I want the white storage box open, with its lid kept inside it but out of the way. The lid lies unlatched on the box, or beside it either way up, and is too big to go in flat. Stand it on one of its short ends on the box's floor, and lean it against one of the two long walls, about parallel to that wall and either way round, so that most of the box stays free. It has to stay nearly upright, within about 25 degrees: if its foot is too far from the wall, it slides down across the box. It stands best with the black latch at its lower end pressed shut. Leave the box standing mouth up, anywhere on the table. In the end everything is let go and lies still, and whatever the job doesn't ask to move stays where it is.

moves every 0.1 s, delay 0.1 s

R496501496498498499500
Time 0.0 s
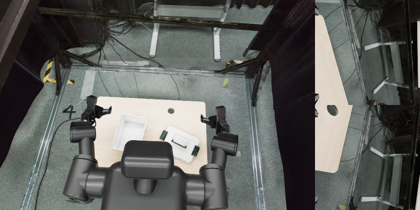C567 R576795364483561578598501521107e559757242 L415794380527558577594501466107e415759256

R492502493497496497500
R483504486494491494495e524493490
R475507480491487493495e532490489
R473508477490485491493
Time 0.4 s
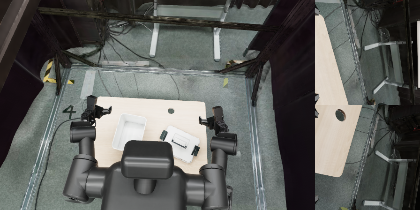C567 R571797360479568571595497531103e564756240 L415794380527558577594501466107e415759256

R471508476490486492495
R471508476490486492493
R471507477490485492495
R471507477490485492493
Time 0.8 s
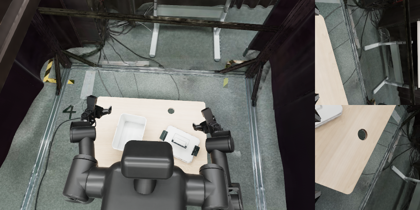C567 R559801350475580555587493550096e574752240 L415794380527558577594501466107e415759256

R472506479491485491495
R471506479491485491493
R471505478491485492495
R471505479491485492493
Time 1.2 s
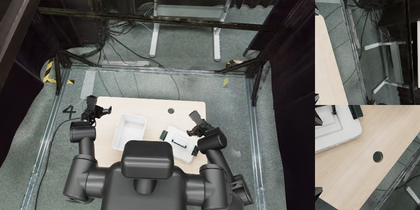C567 R548803341476589538574492567088e582748246 L415794380527558577594501466107e415759256

R472506479491486492495
R473505480491486492493
R475504482492487493495
R483502489495490495500
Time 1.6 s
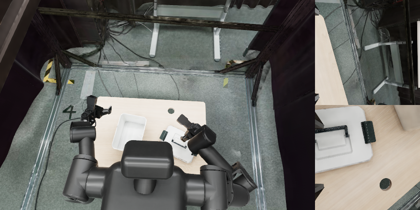C567 R538806333480596521560495580081e586745256 L415794380527558577594501466107e415759256

R486502491496492496500
R489502491496494495500
R489503491496494496500
R491502494497495497500
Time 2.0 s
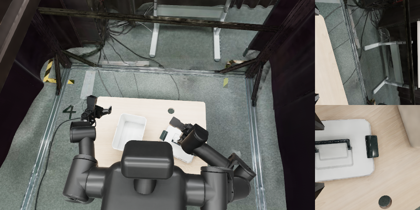C567 R533807329484598513551497586080e587744265 L415794380527558577594501466107e415759256

R494502495497496497500
R496501497498497498500
R495501497499497499495e495503503
R495502496498497498495e493505501
